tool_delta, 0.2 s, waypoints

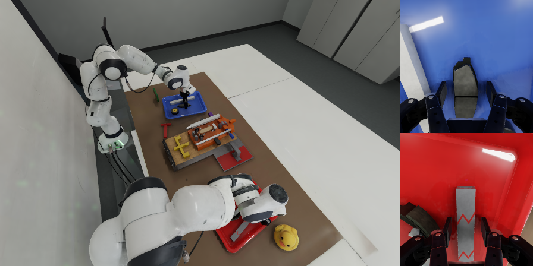R 272 930 178, -2 100 -2, 67 0 -74, 46. L -118 938 1013, -1 100 1, 17 1 -98, 62. Camera 951, 0 79 61, 100 0 0

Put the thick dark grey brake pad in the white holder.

R499498478500501500499 L497502501499501500501
